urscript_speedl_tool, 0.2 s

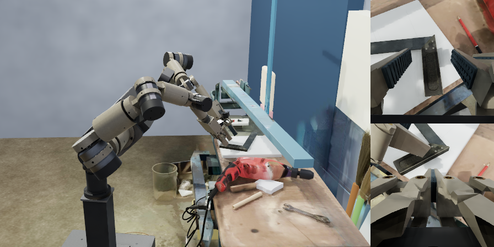R 177 710 1695, 52 77 38, 59 0 -81, 0. L 218 704 1762, 57 76 -30, -47 0 -88, 58. Base. Camera 782, 0 34 94, 100 0 0

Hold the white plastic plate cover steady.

speedl(in_tool([-0.007, -0.010, 0.032, 0.00, 0.00, 0.00]), a=5) # right
rq_move(255) # right
speedl(in_tool([0.001, -0.006, 0.027, 0.07, -0.03, -0.09]), a=5) # left
rq_move(63) # left
set_base([0.000, 0.000, 0.00])
